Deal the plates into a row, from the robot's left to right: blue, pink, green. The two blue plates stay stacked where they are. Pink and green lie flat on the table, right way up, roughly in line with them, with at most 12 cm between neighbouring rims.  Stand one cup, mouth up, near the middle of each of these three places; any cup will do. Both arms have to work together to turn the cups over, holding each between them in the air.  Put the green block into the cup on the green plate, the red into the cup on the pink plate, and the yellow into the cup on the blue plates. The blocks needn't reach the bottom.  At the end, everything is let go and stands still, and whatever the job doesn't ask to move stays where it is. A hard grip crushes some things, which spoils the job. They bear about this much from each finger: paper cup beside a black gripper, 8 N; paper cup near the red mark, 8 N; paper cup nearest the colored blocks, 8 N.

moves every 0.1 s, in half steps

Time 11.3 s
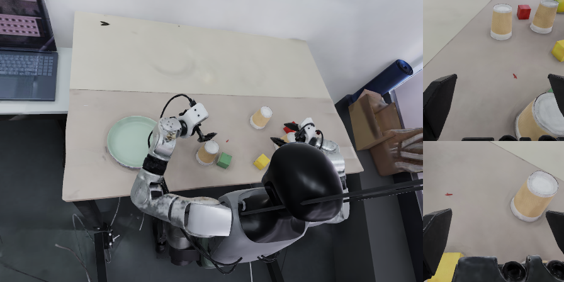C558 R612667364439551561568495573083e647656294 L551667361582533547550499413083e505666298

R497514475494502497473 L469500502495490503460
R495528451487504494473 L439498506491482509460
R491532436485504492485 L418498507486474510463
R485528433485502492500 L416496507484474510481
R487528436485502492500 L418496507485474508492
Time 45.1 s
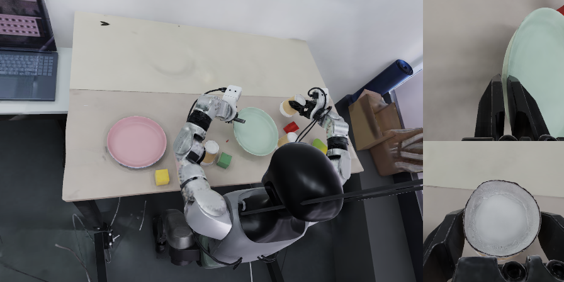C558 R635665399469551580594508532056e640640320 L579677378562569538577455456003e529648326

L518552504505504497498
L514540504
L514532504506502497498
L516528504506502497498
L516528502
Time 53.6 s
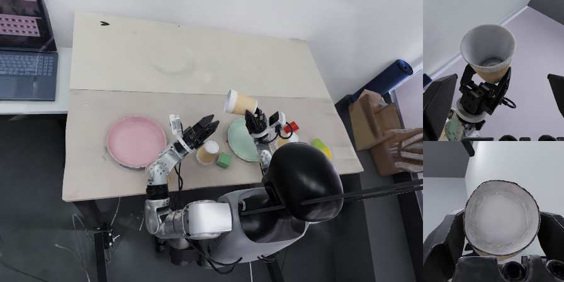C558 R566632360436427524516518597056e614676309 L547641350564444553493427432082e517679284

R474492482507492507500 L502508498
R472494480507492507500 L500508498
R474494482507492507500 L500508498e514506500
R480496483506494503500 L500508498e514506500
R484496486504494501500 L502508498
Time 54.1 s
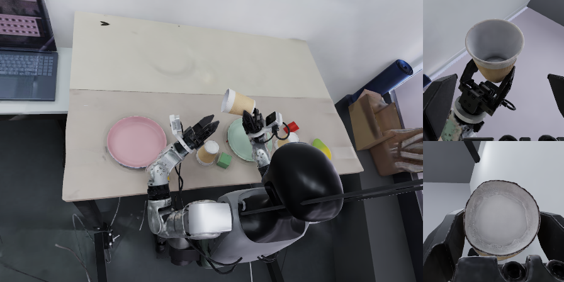C558 R564632359438424521513516598056e611676310 L547641350563444553492427432082e519680285

R486498486502494500500 L502508498
R486498488 L502506498
R486496486502494500500 L502506498
R486498488 L502504498
R486496488 L502504498
R488498488 L502504498
R488498488 L503504496
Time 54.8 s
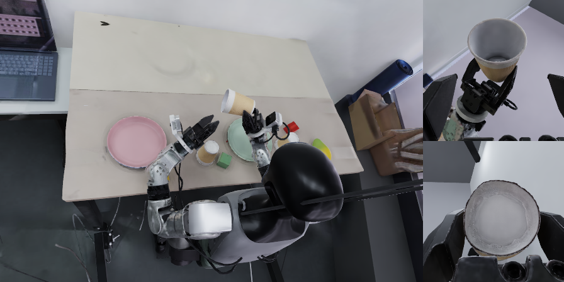C558 R564632359438424520513516598056e611676310 L547642350564445554493427432082e519680285

R488498488 L503504496
R488498488 L503504496
R486498488 L500504498
R489496488
R493496491
R493496493
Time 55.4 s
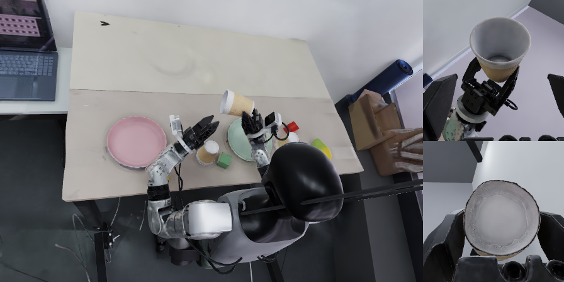C558 R563631358438424519512515598056e611676310 L547642350564444553493427432082e519680284

R495500495 L502504498
R495500495
R495500495
R495500495
R495500495
R495500495
R494498497
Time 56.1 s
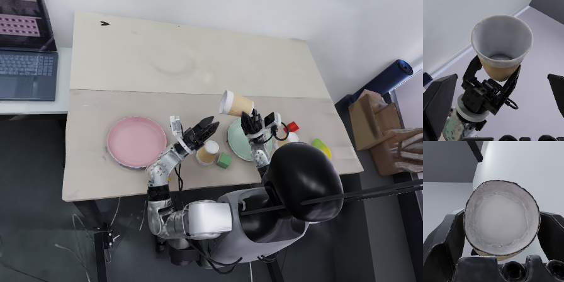C558 R563632358438424519511515598056e611676310 L547642349564445554493426433082e519680284

R496498497
hold
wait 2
L515490510500500500495
L530480520500500500495
L542468530502500498495
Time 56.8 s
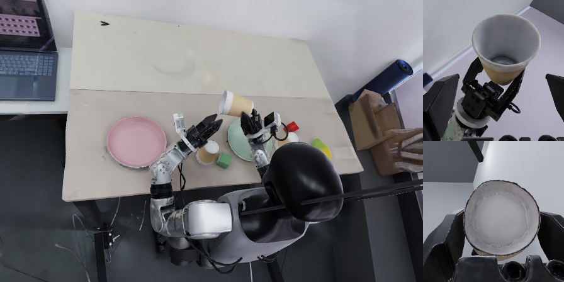C558 R563631358438424518511515598056e611676310 L550640352564445554493426433078e521680287

L548464533500502498495
L546466533500500500495
L540472530
L531476526
L527480524e530494534
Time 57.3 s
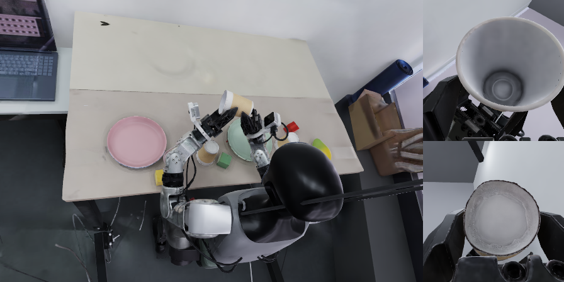C558 R562631358438424518511515598056e611676310 L558634357563444553492427432073e526680295

L518490515e523496523
L509498507
L503504505
L504500503
hold
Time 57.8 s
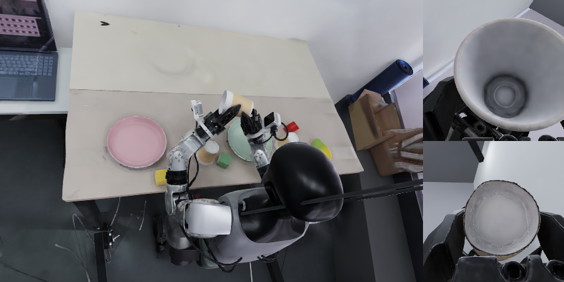C558 R562631358438424518511515598056e611676310 L560632359563444554492426433073e529680297

hold
hold
hold
hold
hold
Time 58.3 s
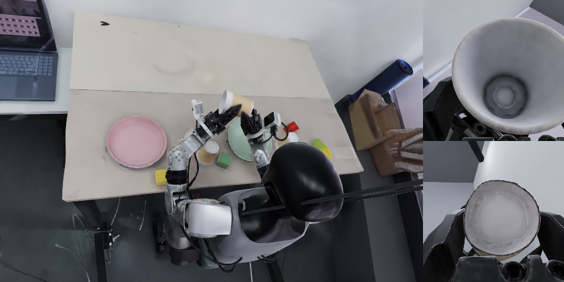C558 R562631358438424518511515598056e611676310 L560632359563444554492427433073e529679297

hold
hold
L500502500500502500495
L500502500500502500495
L500500500500500500495
L500498500500500500495
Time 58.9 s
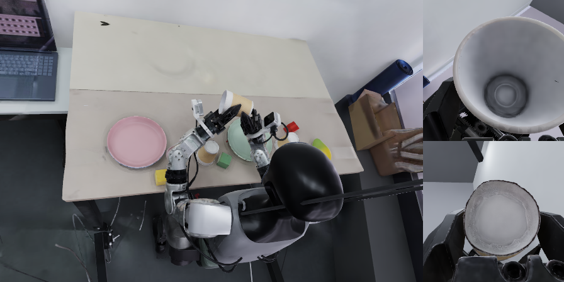C558 R562631358438424519511515598056e611676310 L560632359564444553492427433068e528679297

L500498500500500500495
L500500500500500500495
hold
hold
hold
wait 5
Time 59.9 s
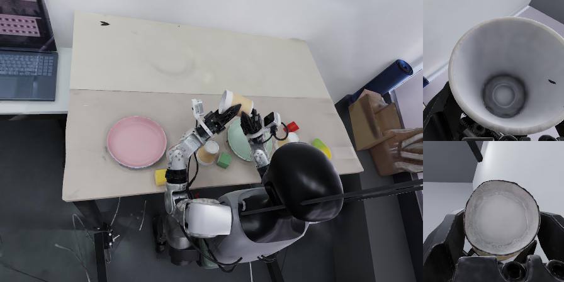C558 R562631358438424519511515598056e611676310 L560632359564444553492427432063e528679298

R500500500500500500515
R500500500500500500515
R500500502500500500509
R501502504
R501502506
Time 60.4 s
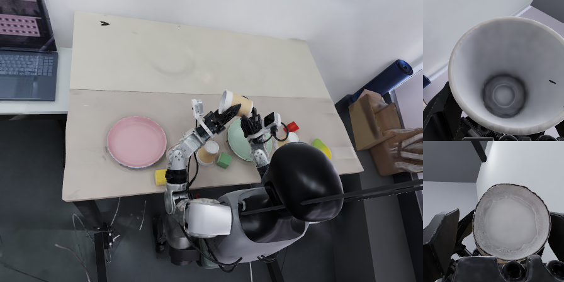C558 R562631357438423516509513599070e611676310 L560632360564445554493426433063e528679298

R501504508
R520524503496504499500 L490502501502502502500
R539544497 L479506503501502504500
R564536501496506501500 L493516505506504517500
R581514509495510505500 L509518507509506523500
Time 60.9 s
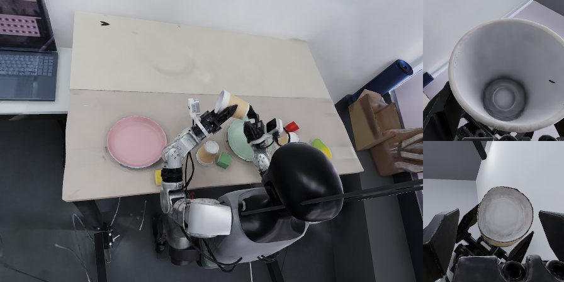C558 R568637355437424516511513599070e614677307 L559635360568448552496427431063e525678298

R581498511497510506500 L521524507510506528500
R577480513497510508500 L525526508509506525500
R579466515497510508500 L527526506509504525500
R580458517497512508500 L529526506510506528500
R561468514495510505500 L520518505509504521500
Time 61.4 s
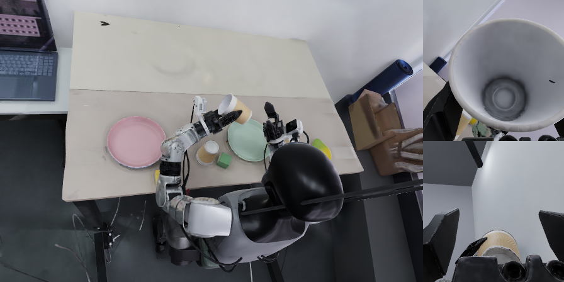C558 R584631357440422518515511598070e622675305 L564641361580460545507432427063e522675301

R562466517495510505500 L523522507509504525500
R568464518495510507500 L531526508512504530500
R562468517495510505500 L527522508510504528500
R541482514495508505500 L531528510512504530500
R521494511495506503500 L535532511513506536500
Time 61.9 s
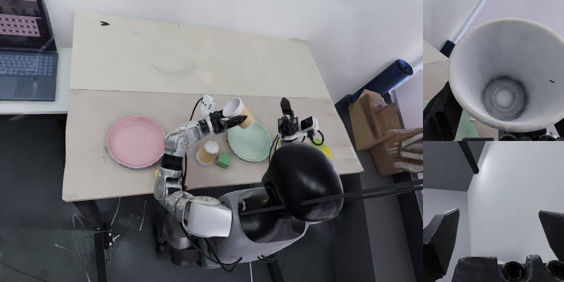C558 R593625358443420520519512598070e627673305 L571647362589475538517439422063e520672305

R513500510494504501500 L541538512516508543500
R511500510494504501500 L543542512516508545500
R511502508494504501500 L542544514516508545500
R511500508496504501500 L542544514516506545500
R511502508496504501500 L540542516516506543500
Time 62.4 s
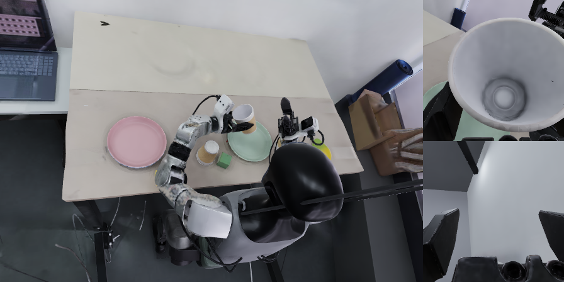C558 R593625358443420521518512598070e627673305 L581658364595503530528455415063e520667312

R511500510496504501500 L541542514516506543500
R511500510496504501500 L542540516516508543500
R511502510496506501500 L542540516518508545500
R511502510496506501500 L542542518516506545500
R511502510496506501500 L540540518518506543500
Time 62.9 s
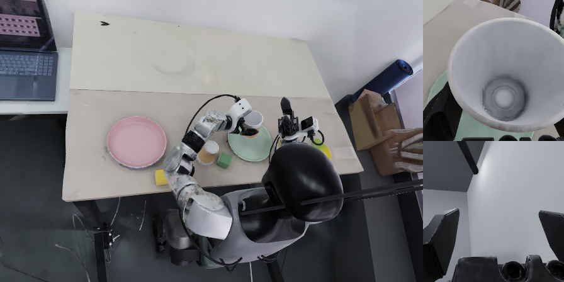C558 R593625358444420521518512598070e627673305 L591668365592532524532475409063e525661319

R511502510496504501500 L540540518518506543500
R511502510496504501500 L538544519516506545500
R511502510496504501500 L533546521517506541500
R509500507 L528548520513504534500
R509500507 L520544517513502526500
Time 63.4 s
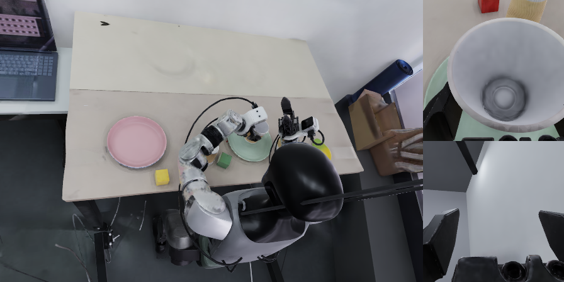C558 R593625358444420521519513597070e627673305 L600680367580556521530493405063e534656324

R507500505 L508532517510500514500
R507500505 L502522514507498505500
R507500505 L502514512506498499500
R507500505 L501512510
R507500505 L501508508
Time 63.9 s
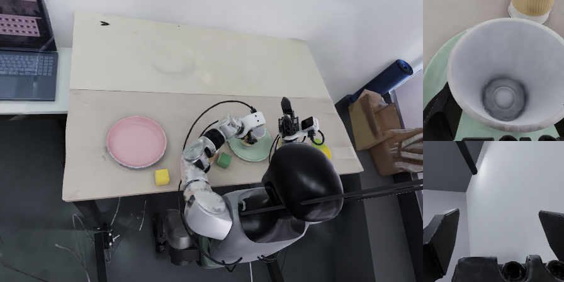C558 R593625359444420522519513597070e627673305 L599688368577560522530497405063e536657323

R507500505 L501504508
R505500505 L503502508
R504502503 L503504508
L501506508
L497506508
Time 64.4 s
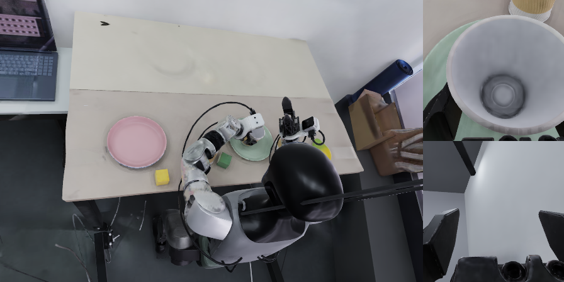C558 R594625359445420523520514597070e627673305 L600690368578559523530498405063e537658323

L497502508
L501492508502498500521
L501488508504498499521
L503488508504498499513
L505486509
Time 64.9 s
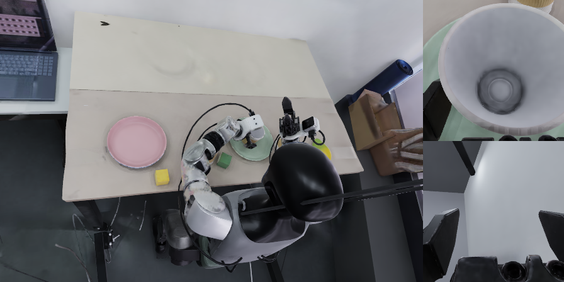C558 R594625359445420523520514597070e627673305 L600691367577560522530497405082e537658322

L501488508
L501488510
L503486508
L503488508
L503486508
L501486508
L501486508
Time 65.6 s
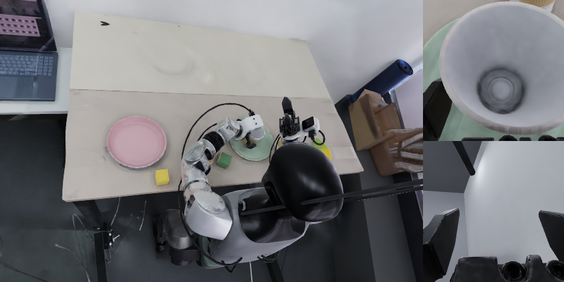C558 R594625359445420523520514597070e627673305 L600691367577560523530497405082e537658322

L503486508
L503488508
L501488508
L501488510
L503486508
L503486508
L501486508
L501486508
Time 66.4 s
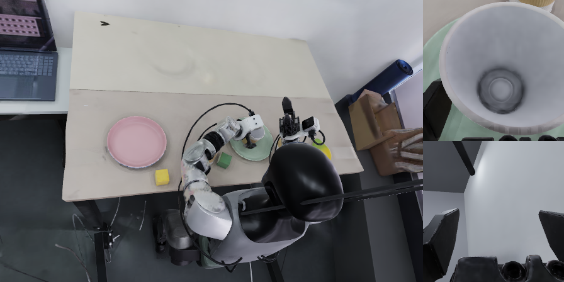C558 R594625359445420523520514597070e627673305 L600691367577560523530497405082e537658322

L503486508
L503488508
L503488508
L501488508
L501488510
L503486508
L501486508
L503486508
L503486508
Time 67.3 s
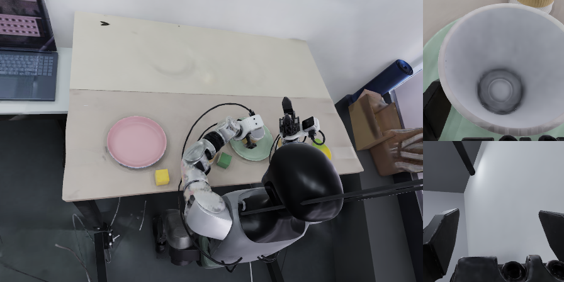C558 R594625359445420523520514597070e627672305 L600691367577560522530497405082e536658322

L501488508
L501488508
L503486508
L503486508
R492510497500498488500 L482470500
R485522494499496478500 L461452493
R477530491498496469500 L445438486
R473534490498494467500 L446434484
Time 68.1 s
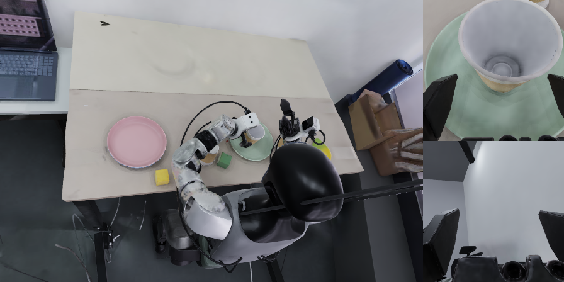C558 R593629359436427524521514597070e630671304 L592686366576561524531499405082e528658321

R473534488500494468500 L448434485501498494500
R473532488500492468500 L446440484501494496495
R475532489500494468500 L433450491498488498495
R476532487500494468500 L426454494500484498495
R481524489499496478500 L454462498501490496495
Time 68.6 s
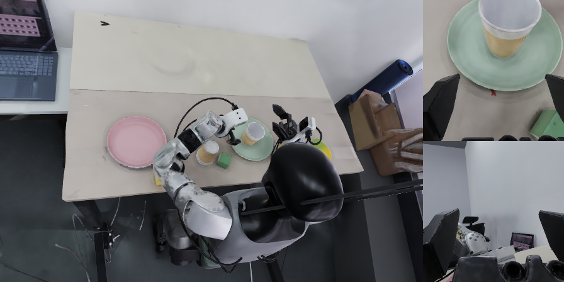C558 R588635357420444521519510598070e635668303 L577679362573563527536497407077e516656318

R483522492499496480500 L450466499502488498495
R481524491499494476500 L439466502502484500495
R479530489500494472500 L419462501502482500495
R483524492501496478500 L443466502502486498495
R483522492501496478500 L441468502502486498495
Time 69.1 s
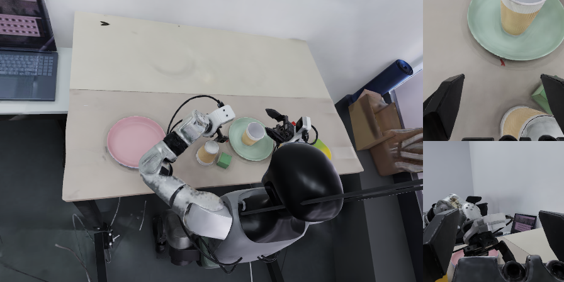C558 R585640355411458519517508598070e637665303 L564676360569565532545497411069e508653313

R483526492499496476500 L435466501502484500495
R481530491500496472500 L419466501502480502495
R485522494501496478500 L443468502502486498495
R485524494501496478500 L441470502502484498495
R485524492499496476500 L431470503502482500495
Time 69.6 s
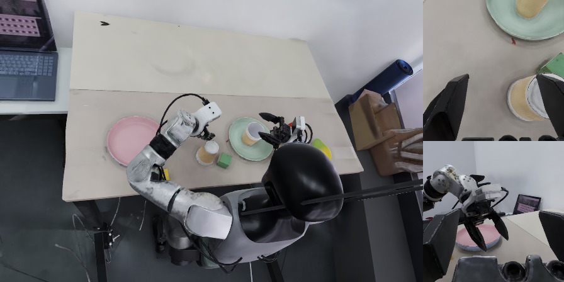C558 R581645353405474516515506599070e640663304 L550673358563568537554496416060e501650307

R481528491500496472500 L415468500502478502495
R487520494501498478500 L437470503504484501495
R485522494501496478500 L439474502504482499495
R485524494501496476500 L429478502504476501495
R483528494502496472500 L413478502504470503495
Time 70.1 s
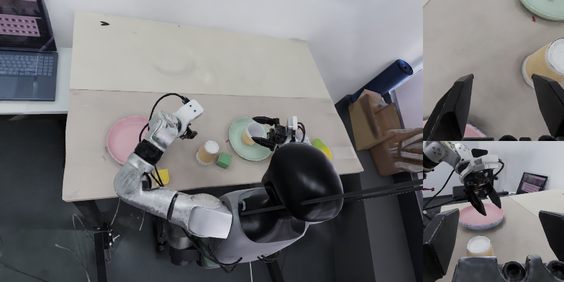C558 R578651352401492513512504599070e641659305 L534672356554572543566496425052e495647299

R487520494501498478500 L439476506506478501495e487496474
R487522494501496476500 L437482505506474501495e490500472
R483528494500496472500 L423486505506468503495
R483530494502496470500 L415490504505466505495
R483534492500496468500 L415488504507462505495
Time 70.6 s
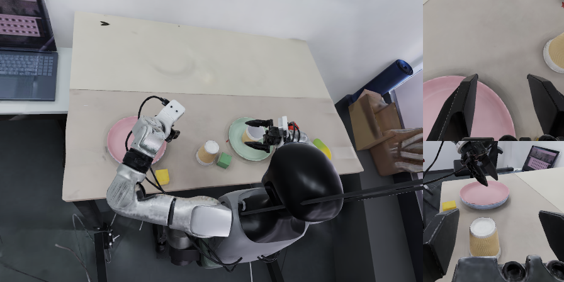C558 R574656350401512509509503600070e642656307 L520674354544574551579496438044e493646292

R481536491501496466500 L413492502508460503495
R485532494500496470500 L425488504508466503495
R485534494500496468500 L421488505507464505495
R483536494499496465500 L415492502505460507495
R485532494500496470500 L421494501505464505495
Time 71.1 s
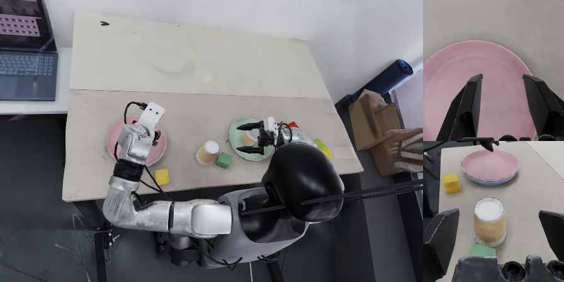C558 R570663347406535504505502600070e642652312 L506677352528576559592498460035e492647286

R486534496500498470500 L421492501505464505500
R486538496499498465500 L413494500505462507500
R486532496500498470500 L421496499505466507500
R488528496500498474500 L422498497505466507500
R492524499501498480500 L426496498505468507500
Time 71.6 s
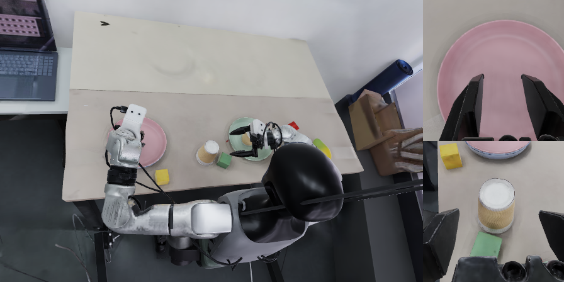C558 R566670345416554500502502600070e639649318 L492680351513577562598500480034e492649283

R492518501500498482500 L428494498503468506500
R494516501502498486500 L436492499503472506500
R494506503501500492500 L446494499503476505500
R497502506 L454490500505480505500
R497496508 L460488500505484505500
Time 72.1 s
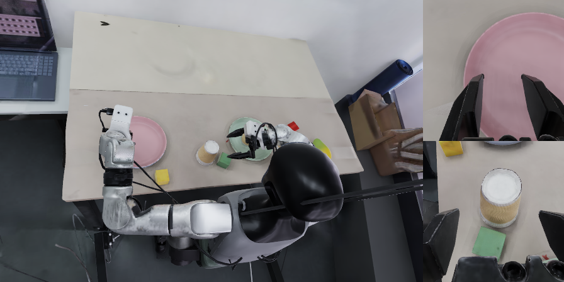C558 R566673344421561498501503600070e637648321 L484681350502578563600501495034e492650283

R497494506 L462488499503486505500
R497494508 L464490499503486505500
R497494508 L464490499503486506500
R497494508 L465488501503486506500
R497494508 L469486502505490505500
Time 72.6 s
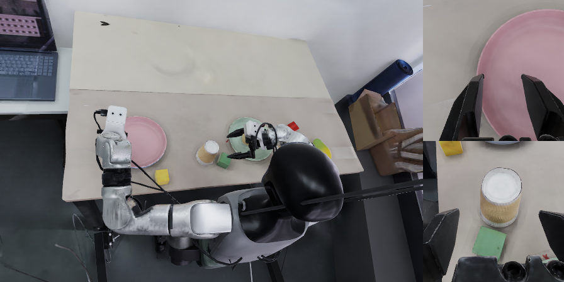C558 R566673344421561499501503600070e637648321 L480682350497578562600502502034e492650283

R497494508 L478486501505492505500
R497494508 L482484501505494505500
R497494508 L484484502505494505500
R497492508 L484484502504496503500
R497494508 L483482504506496503500
